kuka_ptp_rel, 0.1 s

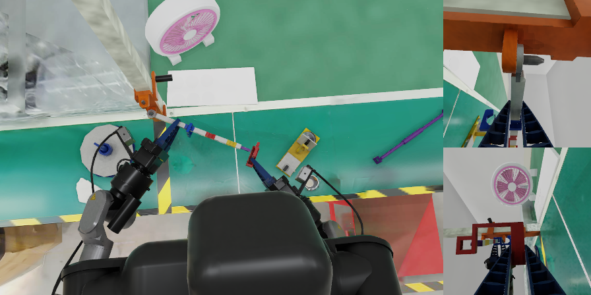R joints 29 -15 13 -90 34 -47 32, 255 -97 108, 82 57 -1, -2 1 -100, 19. L joints 14 27 -17 -102 -36 -29 -57, 365 102 182, 77 -63 -1, 6 6 100, 14. Camera 129 3 1147, 17 -1 -99, -8 -100 0

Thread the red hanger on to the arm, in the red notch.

R: PTP_REL {A1 -0.09, A2 0.02, A3 -0.06, A4 0.18, A5 0.03, A6 -0.16, A7 -0.01}
R: GRIP(0.0)
L: GRIP(0.0)
